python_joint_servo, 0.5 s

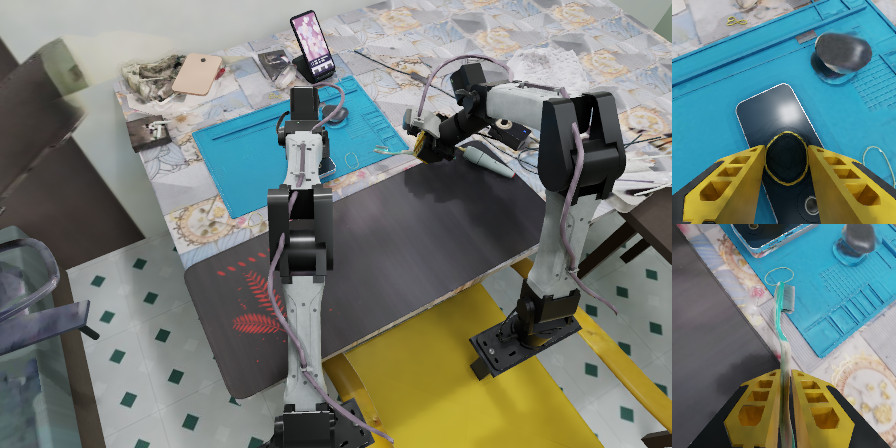R joints -13 116 82 -38 -30 -65, 447 -245 58, 37 43 -82, 82 -56 8, 9. L joints -24 148 128 -33 0 0, 588 -24 40, 56 -23 -79, -39 -92 -1, 41. Camera -71 226 826, 47 -24 -85, -43 -90 1
right.servo_j([-0.225, 2.023, 1.426, -0.665, -0.525, -1.135])
right.gripper.move(0.009)
left.servo_j([-0.412, 2.581, 2.241, -0.578, -0.001, -0.006])
left.gripper.move(0.041)

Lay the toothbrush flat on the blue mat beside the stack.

right.servo_j([-0.225, 2.023, 1.423, -0.666, -0.525, -1.136])
right.gripper.move(0.000)
left.servo_j([-0.413, 2.585, 2.249, -0.580, 0.004, -0.003])
left.gripper.move(0.060)
